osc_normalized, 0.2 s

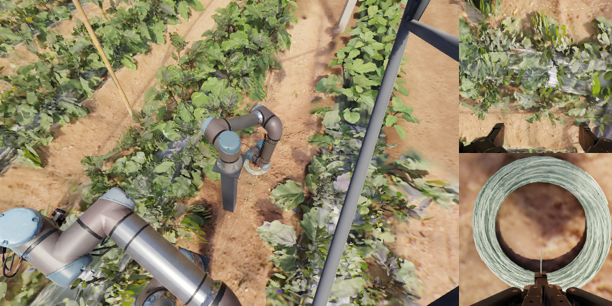R -140 -720 166, -4 8 -100, -91 -42 0, 1. L 366 362 1214, 46 -1 -89, -1 100 -1, 88. Camera -215 348 1941, 17 -52 -83, -95 -32 0

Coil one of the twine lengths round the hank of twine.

[-0.005, -0.007, -0.058, 0.097, 0.042, -0.001, 1.00, 0.000, 0.000, 0.000, 0.000, 0.000, 0.000, -1.00]
